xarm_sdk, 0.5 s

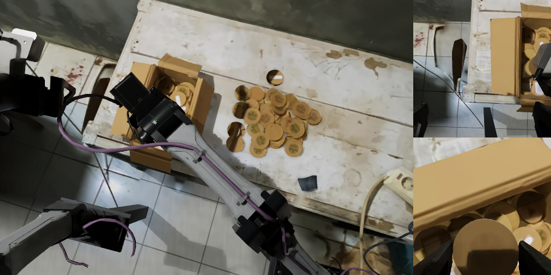R 324 205 126, 33 37 -87, 90 -39 18, 53. L 273 354 311, 48 0 -88, 0 -100 1, 90. Camera 148 3 787, 20 6 -98, 24 -97 -1
right.set_servo_cartesian([324.2, 205.0, 125.7, 168.3, -27.8, 72.3])
right.set_gripper_position(507)
left.set_servo_cartesian([272.6, 354.4, 310.9, 179.7, -28.8, 0.3])
left.set_gripper_position(850)

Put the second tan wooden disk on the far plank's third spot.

right.set_servo_cartesian([322.8, 206.4, 119.9, 168.6, -27.3, 72.2])
right.set_gripper_position(462)
left.set_servo_cartesian([272.5, 354.4, 311.0, 179.7, -28.8, 0.3])
